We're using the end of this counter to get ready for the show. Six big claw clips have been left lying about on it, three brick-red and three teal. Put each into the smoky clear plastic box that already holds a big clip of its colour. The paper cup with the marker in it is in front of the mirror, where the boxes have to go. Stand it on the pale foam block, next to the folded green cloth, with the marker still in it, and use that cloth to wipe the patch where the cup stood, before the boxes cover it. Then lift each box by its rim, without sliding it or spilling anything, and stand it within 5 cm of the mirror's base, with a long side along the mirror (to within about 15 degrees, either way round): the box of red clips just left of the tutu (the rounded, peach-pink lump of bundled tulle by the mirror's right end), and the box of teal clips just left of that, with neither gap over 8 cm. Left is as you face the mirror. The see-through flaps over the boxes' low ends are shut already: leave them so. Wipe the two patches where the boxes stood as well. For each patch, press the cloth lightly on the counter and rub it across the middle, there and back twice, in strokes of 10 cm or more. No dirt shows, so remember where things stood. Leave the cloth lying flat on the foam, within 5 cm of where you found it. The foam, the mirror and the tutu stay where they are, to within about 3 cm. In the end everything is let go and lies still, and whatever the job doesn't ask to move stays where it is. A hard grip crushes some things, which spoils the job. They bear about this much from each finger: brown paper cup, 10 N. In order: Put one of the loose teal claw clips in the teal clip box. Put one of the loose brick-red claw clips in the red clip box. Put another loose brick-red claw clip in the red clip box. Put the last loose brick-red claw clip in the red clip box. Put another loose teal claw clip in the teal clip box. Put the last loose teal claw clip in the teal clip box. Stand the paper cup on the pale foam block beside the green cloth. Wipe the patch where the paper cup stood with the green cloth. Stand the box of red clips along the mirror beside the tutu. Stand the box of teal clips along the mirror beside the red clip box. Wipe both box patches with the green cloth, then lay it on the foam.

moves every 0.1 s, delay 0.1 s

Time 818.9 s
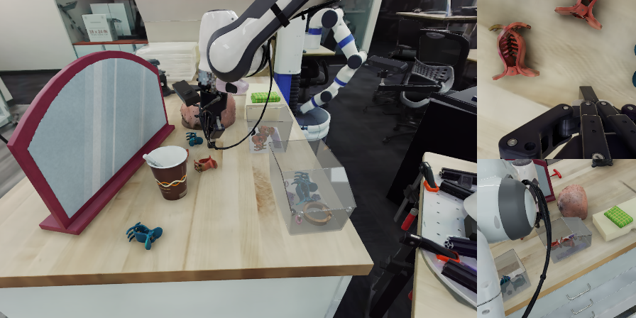C534 R477594406487599493458501591000e583475370

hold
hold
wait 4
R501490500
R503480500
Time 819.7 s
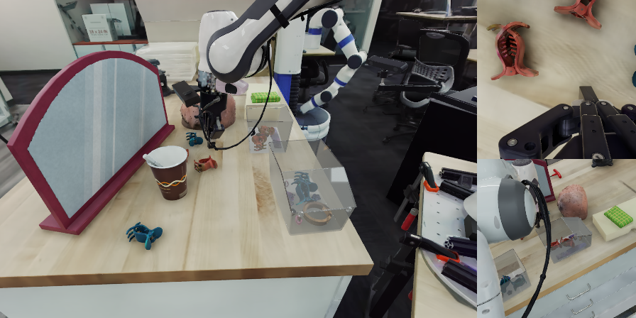C534 R477594406487599493458501591000e583474369

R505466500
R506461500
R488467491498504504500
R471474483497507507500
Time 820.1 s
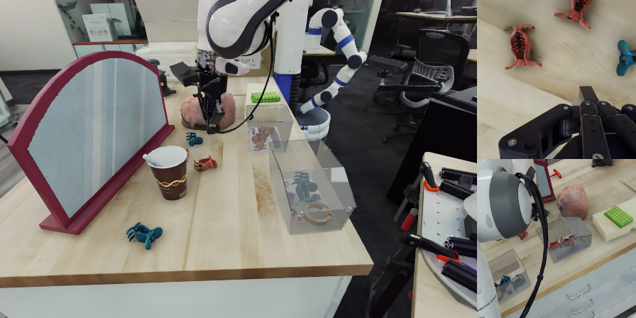C534 R477580406486599493459500591000e586469367

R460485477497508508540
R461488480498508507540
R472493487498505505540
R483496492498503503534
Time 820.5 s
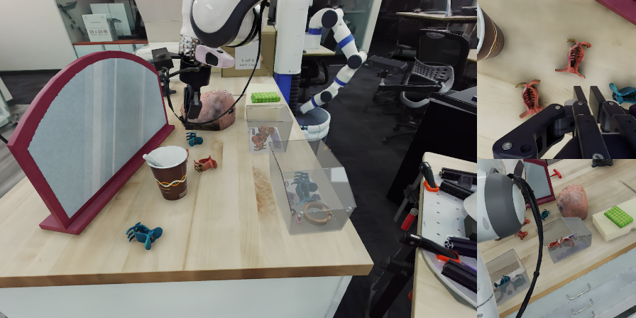C534 R461573397475597493470500595022e584471365

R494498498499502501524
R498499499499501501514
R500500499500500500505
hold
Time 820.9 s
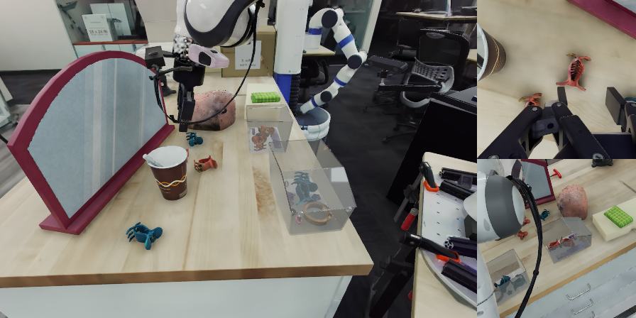C534 R460572397474596492472500596046e583472365

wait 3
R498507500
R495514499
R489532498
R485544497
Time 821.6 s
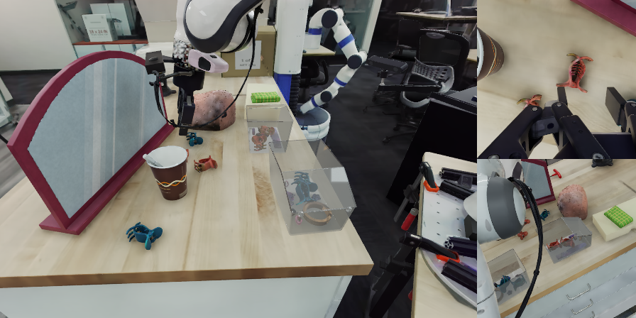C534 R459577397474596492471500596046e581475365

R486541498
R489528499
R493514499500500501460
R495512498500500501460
